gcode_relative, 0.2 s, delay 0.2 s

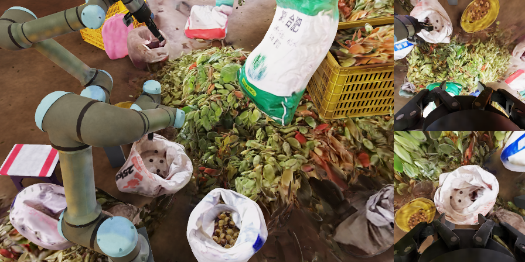R 222 172 363, -13 4 -99, -29 -96 0, 88. L 378 412 749, 49 1 -87, 0 100 1, 88. Camera 135 -687 1368, 24 60 -76, 93 -36 1

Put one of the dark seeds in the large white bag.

T1 G91 G1 X-3.0 Y9.6 Z-67.4
